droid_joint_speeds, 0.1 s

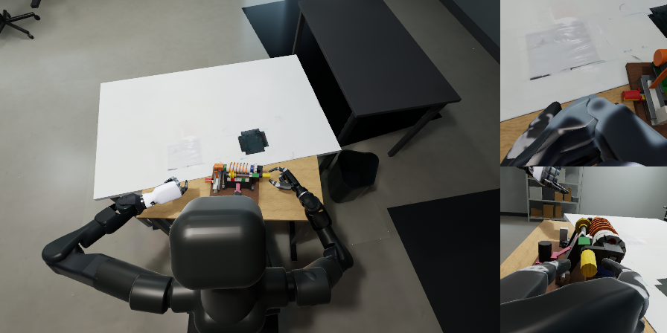R joints -19 -33 20 3 25 3 11, 466 -162 106, 9 100 0, 99 -9 11, 34, tips -22 104 165, -24 158 181, -27 98 112, -46 102 113, -63 103 107. L joints -41 75 -60 -14 96 3 32, 430 237 156, 71 -11 -70, -12 -99 3, 49, tips 47 102 159, 50 173 163, 42 111 103, 62 113 95, 77 117 89. Camera -27 -37 1125, 47 -3 -88, -4 -100 2

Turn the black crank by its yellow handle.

[0.02, -0.03, -0.02, 0.04, 0.03, -0.06, 0.05, 0.44, 0.000, 0.000, 0.000, 0.000, 0.000, 0.000, 0.000, 0.000, 0.000, 0.000, 0.000, 0.000, 0.000, 0.000, 0.000, 0.00, 0.00, 0.00, 0.00, 0.00, 0.00, 0.00, 0.29, 0.000, 0.000, 0.000, 0.000, 0.000, 0.000, 0.000, 0.000, 0.000, 0.000, 0.000, 0.000, 0.000, 0.000, 0.000]
